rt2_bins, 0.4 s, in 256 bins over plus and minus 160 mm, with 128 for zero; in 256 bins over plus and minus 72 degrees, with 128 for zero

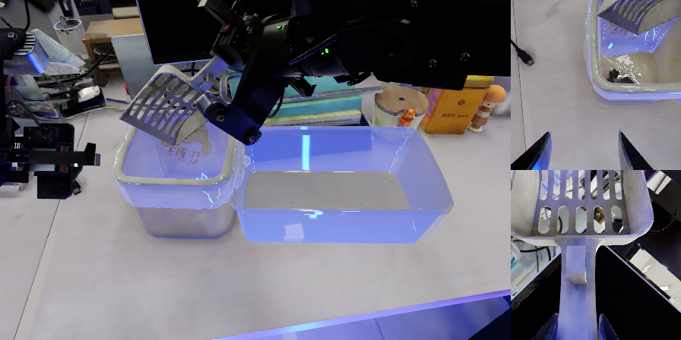R 397 27 274, 70 59 -41, -12 66 74, 21. L 261 209 238, 67 -8 -74, -12 -99 0, 45. Camera 4 18 473, 70 -4 -71, -8 -100 -2

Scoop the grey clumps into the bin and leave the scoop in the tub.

0 137 109 140 137 157 109 255 128 128 128 128 128 128 125
